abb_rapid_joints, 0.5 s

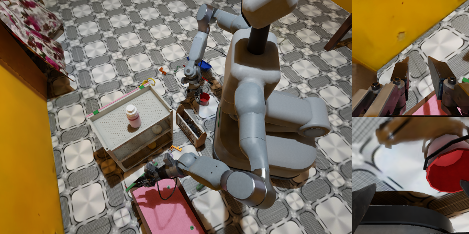R joints 4 42 -94 104 150 -22 48, 172 -195 109, -35 6 -93, -5 -100 -4, 101. L joints 4 3 80 -113 -65 -7 -50, 443 545 353, 82 39 -41, 17 -86 -49, 23. Camera 208 707 1366, 9 -49 -87, -98 -18 0
T_ROB_R: MoveAbsJ [3.7,42.3,-94.2,103.8,149.6,-21.8,48.3], vmax, fine, tool0;
T_ROB_R: g_MoveTo 100.8;
T_ROB_L: MoveAbsJ [3.9,3.1,79.6,-113.2,-65.0,-7.0,-50.1], vmax, fine, tool0;
T_ROB_L: g_MoveTo 23.2;

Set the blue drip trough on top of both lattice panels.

T_ROB_R: MoveAbsJ [6.6,21.7,-90.1,111.1,143.5,-11.1,27.3], vmax, fine, tool0;
T_ROB_R: g_MoveTo 101.4;
T_ROB_L: g_MoveTo 24.4;
